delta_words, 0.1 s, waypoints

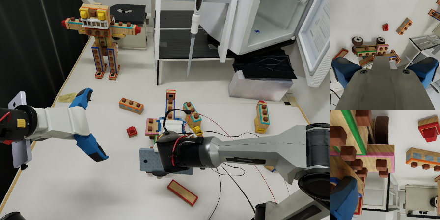R 44 587 464, 5 67 74, -100 2 4, 29. L -147 470 357, 39 75 54, -30 -45 84, 47. Camera 705, 4 75 66, 100 -5 0

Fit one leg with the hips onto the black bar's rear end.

R right 1 down 1 near 2 tipnear 1 close 29 L right 0 tipaway 0 open 1
